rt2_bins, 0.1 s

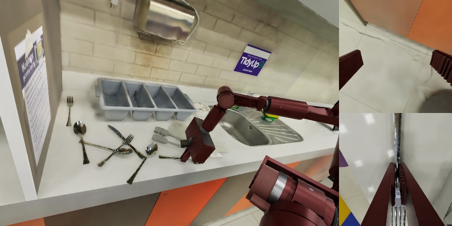R 364 -518 14, 9 9 -99, 74 -67 0, 4. L 483 391 -438, 53 -1 -85, -3 -100 0, 92. Base. Head -49 40. Camera 205 -34 491, 45 -73 -51, -70 -65 30

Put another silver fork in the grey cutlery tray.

0 127 128 131 128 129 128 255 128 128 128 128 128 128 0 128 128 128 128 128
